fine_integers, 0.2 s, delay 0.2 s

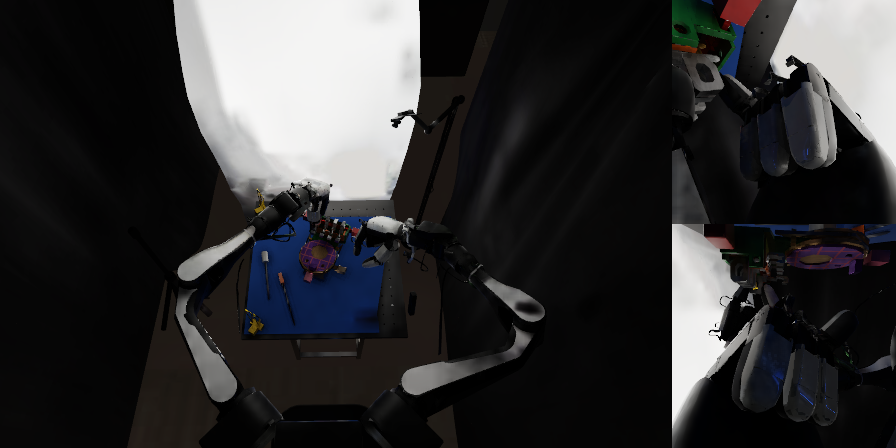R 396 -99 167, -53 82 -19, -84 -53 7, 25, tips 47 100 66, 49 48 71, 27 75 4, 40 74 -11, 54 71 -26. L 561 25 124, -29 -56 -77, 93 -36 -9, 21, tips 30 -98 70, 28 -53 73, 13 -73 13, 26 -76 -3, 41 -77 -14. Camera -139 -24 1206, 53 0 -85, 0 -100 0
39627,-9923,16679,-17799,10500,15227,2538,4668,9990,6604,4910,4820,7133,2717,7478,354,4020,7436,-1087,5387,7103,-2580,56080,2474,12395,22002,15596,-8640,2087,3047,-9811,7045,2805,-5317,7294,1325,-7290,1347,2634,-7620,-254,4144,-7688,-1450

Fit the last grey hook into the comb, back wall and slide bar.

39622,-9918,16667,-17799,10499,15233,3120,4668,9967,6601,4907,4888,7111,2717,7478,354,4020,7436,-1088,5387,7104,-2580,56112,2446,11931,21935,15586,-8629,0,3046,-9818,7047,2814,-5245,7321,1317,-7290,1337,2633,-7620,-255,4143,-7688,-1452
